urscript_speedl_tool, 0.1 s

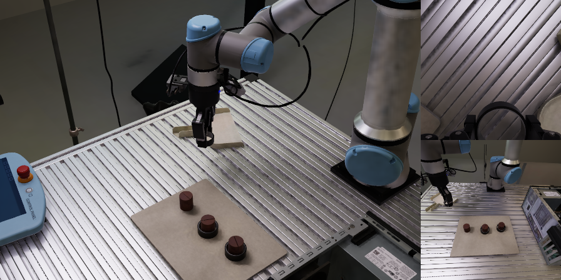R -16 810 1048, 0 100 0, 25 0 97, 47. Camera 891, 0 62 79, 100 0 0

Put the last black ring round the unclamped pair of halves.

speedl(in_tool([-0.082, -0.251, -0.009, 0.00, 0.00, 0.23]), a=5)
rq_move(232)
